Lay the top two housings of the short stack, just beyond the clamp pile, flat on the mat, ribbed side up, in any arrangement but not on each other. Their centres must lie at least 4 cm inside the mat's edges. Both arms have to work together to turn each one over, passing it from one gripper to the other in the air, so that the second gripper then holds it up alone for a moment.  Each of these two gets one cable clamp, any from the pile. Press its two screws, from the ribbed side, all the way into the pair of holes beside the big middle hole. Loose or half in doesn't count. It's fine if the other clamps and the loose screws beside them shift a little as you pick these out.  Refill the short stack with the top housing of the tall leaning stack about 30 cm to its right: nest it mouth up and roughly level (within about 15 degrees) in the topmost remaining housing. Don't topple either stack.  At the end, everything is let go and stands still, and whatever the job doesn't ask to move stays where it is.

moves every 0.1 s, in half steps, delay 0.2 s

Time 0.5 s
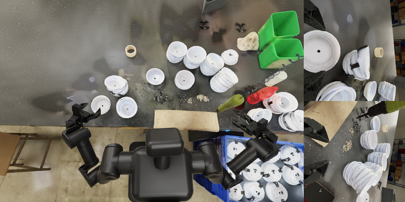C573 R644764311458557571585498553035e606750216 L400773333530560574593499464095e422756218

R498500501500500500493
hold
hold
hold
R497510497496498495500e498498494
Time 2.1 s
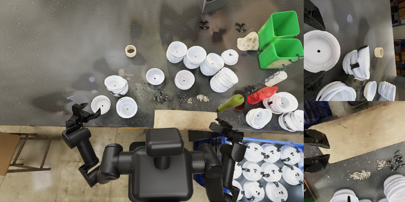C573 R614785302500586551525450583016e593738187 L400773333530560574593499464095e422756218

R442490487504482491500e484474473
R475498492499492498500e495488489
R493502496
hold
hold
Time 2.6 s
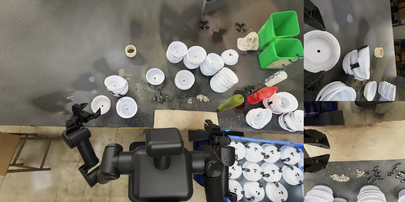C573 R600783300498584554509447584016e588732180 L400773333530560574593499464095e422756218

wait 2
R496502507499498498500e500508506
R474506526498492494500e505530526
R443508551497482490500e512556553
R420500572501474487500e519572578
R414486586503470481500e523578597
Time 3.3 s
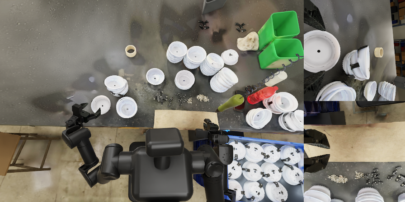C573 R598784303500586551503449586016e589735184 L400773333530560574593499464095e422756218

R416474587503472474500e524576611
R424458587507474471500e524564618
R440452575507478471500e522548608
R458454557508484475500e516532589
R473466537506492486500e509518556
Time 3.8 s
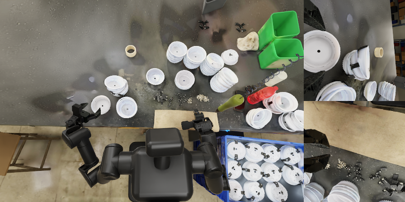C573 R580779322510585552470453583016e595752207 L400773333530560574593499464095e422756218

R486484516505496495500e504506524
R493496506
hold
hold
hold
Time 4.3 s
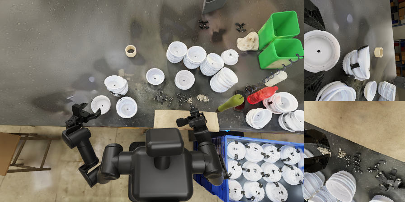C573 R577775326514582555464452580016e597755218 L400773333530560574593499464095e422756218

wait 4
R498502507499502502500e501504512
R490506525498504509500e501510535
R481512553498506515500e504516565
R475514575497510519500e505518594
R472510593495512520500e505514617
R470502604493514521500e505504631
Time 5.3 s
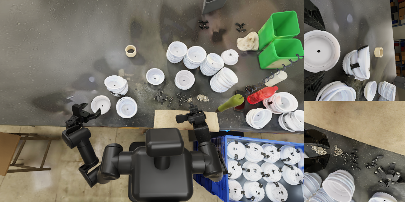C573 R573779334508585552474451583016e597757229 L400773333530560574593499464095e422756218

R474490609493516521500e507492637
R482482607495516518500e507480631
R492474598495516514500e506470619
R500470581494516510500e505466602
R503470563497514505500e503468580
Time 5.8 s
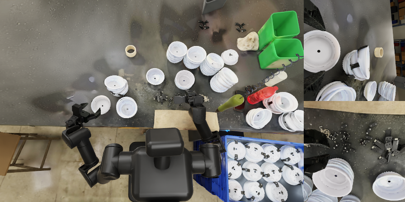C573 R567780356499589545493455589016e598756254 L400773333530560574593499464095e422756218

R503478543499508502500e503478549
R501488518e502490522
R502494506
hold
hold
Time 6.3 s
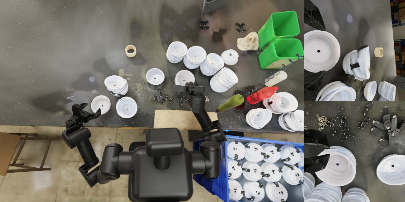C573 R568776367499591542503458591016e599751269 L400773333530560574593499464095e422756218

hold
R502516508e498502499
R504544522e491506498
R502554522499500498500e489506497
R500534508e493504498
R498510501
hold
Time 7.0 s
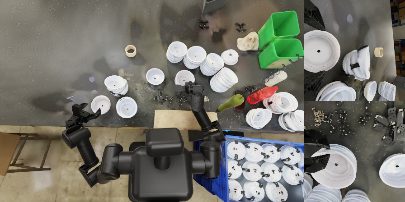C573 R568782370500590543502457590016e598752269 L400773333530560574593499464095e422756218

hold
hold
R498500501500500500483
R498500501500500500483
R500500500500500500490
R498500501500500500494
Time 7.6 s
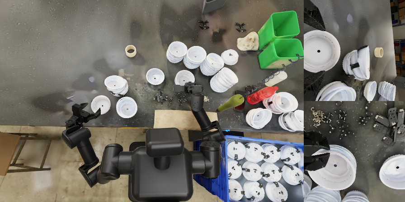C573 R568783370500591542502458591008e597752269 L400773333530560574593499464095e422756218

R498500501500500500494
R498500499500500500494
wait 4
R498480501506500500494e503500495
R500442500515500500494e510500491
R502432501518500499494e512498492
R507458502513500501494e509498495
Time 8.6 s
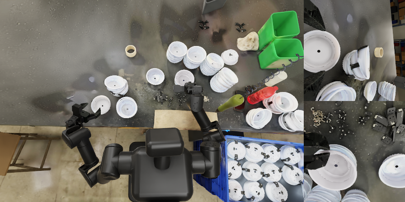C573 R568780370500589545502455589006e597752269 L400773333530560574593499464095e422756218

R504490501
R507498502
R505496503
R505496503
R505496503
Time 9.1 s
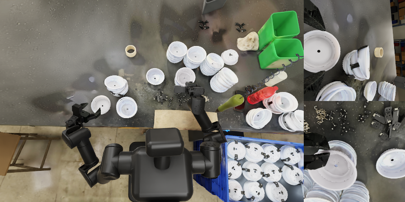C573 R568774370499587550502450587006e599752267 L400773333530560574593499464095e422756218

R505496503
R505496503
R503496503
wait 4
R495494495e504500499
R477484477503492503494e513498488
R451474451505480509494e527498472
R434470425505474511494e536496459
R426466406505472511494e541492453
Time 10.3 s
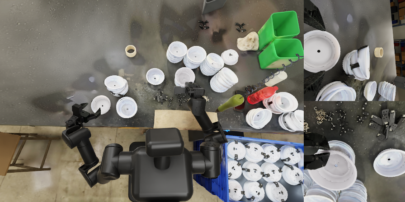C573 R565771367495585552500448585006e601751266 L400773333530560574593499464095e422756218

R418468392503468512494e542490451
R424472388499468511494e540488456
R440478402498474509494e532488464
R464488435499484504494e520492476
R483500469499492502494e508496490
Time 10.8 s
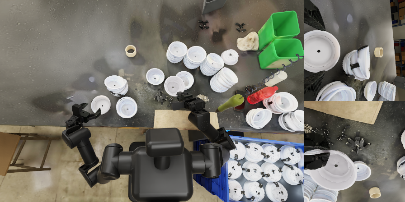C573 R545761342472582550483444581006e610749255 L400773333530560574593499464095e422756218

R495504489
R501502498
hold
hold
hold
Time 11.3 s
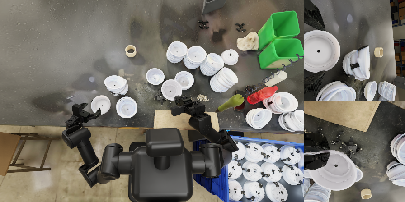C573 R543760338469582549481444581006e612748253 L400773333530560574593499464095e421755219

L506496507502504506500e497498503
L523486525503514520500e484494509
L549470549507528540500e469488517
L582456565512542557500e457482524
L616446568516554566500e448476531
L651444558522564571500e444470532
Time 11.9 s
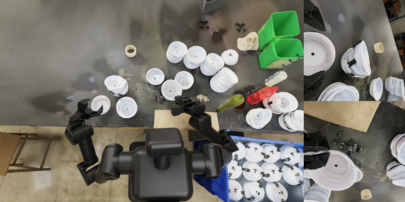C573 R543760338469582549481444581006e612748253 L406769340527563573586519452095e417754221

L675450539526570572500e444464532
L691460509527572567500e446460531
L690474481525570560500e450460528
L675486456522566550500e455460525
L649496445519558538500e464464520
